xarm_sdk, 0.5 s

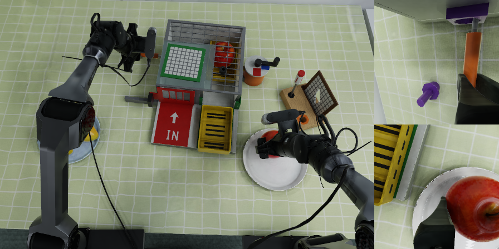R 275 -232 52, 35 9 -93, 22 -98 -1, 75. L 570 177 43, 39 -18 -90, -91 9 -41, 16. Camera -6 0 850, 38 2 -92, 4 -100 0
right.set_servo_cartesian([274.8, -231.8, 51.5, -179.5, -21.4, 12.6])
right.set_gripper_position(636)
left.set_servo_cartesian([569.6, 176.7, 42.9, -155.8, -7.6, -99.1])
left.set_gripper_position(134)

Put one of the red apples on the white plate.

right.set_servo_cartesian([282.9, -230.6, 50.8, -179.6, -23.3, 12.4])
right.set_gripper_position(539)
left.set_servo_cartesian([572.1, 169.3, 44.5, -154.7, -7.6, -99.3])
left.set_gripper_position(0)
